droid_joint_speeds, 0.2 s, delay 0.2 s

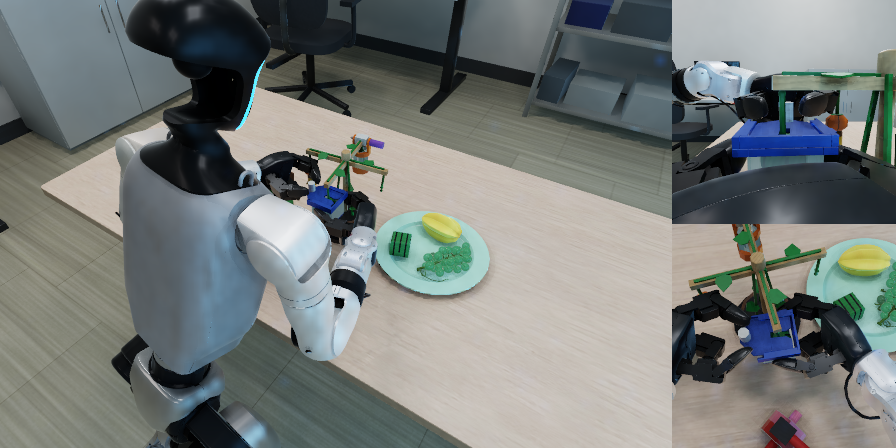R joints -25 -11 16 -3 9 16 7, 265 37 132, -12 98 18, 99 12 0, 52, tips -36 52 135, -39 112 127, -59 42 53. L joints -11 29 -5 -27 -19 28 3, 261 77 160, 10 -100 1, 99 10 2, 29, tips 25 65 119, 26 102 121, 54 44 49. Camera -220 -413 694, 55 48 -68, 66 -75 0

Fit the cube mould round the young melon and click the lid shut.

[0.00, 0.00, 0.00, 0.00, 0.00, 0.00, 0.00, 0.94, 0.000, 0.000, 0.000, 0.000, 0.000, 0.000, 0.000, 0.000, 0.000, 0.00, 0.00, 0.00, -0.02, 0.01, 0.02, 0.01, 0.68, 0.000, 0.000, 0.000, 0.000, 0.000, 0.000, 0.000, 0.000, 0.000]
